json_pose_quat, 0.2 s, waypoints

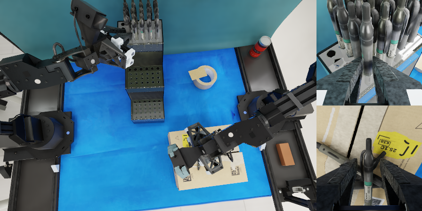R -135 -114 156, -4 12 -99, 95 32 0, 26. L 197 68 369, 68 -64 -37, -69 -72 -1, 8. Camera -146 18 779, 29 -3 -96, -11 -99 0
{"right": {"position": [-0.135, -0.114, 0.156], "rotation": [0.051, -0.584, -0.810, -0.035], "gripper": 0.026}, "left": {"position": [0.197, 0.068, 0.369], "rotation": [0.206, 0.766, -0.309, 0.524], "gripper": 0.008}}

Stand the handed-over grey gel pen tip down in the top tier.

{"right": {"position": [-0.135, -0.114, 0.157], "rotation": [0.051, -0.585, -0.809, -0.035], "gripper": 0.028}, "left": {"position": [0.196, 0.068, 0.361], "rotation": [0.204, 0.764, -0.312, 0.527], "gripper": 0.000}}
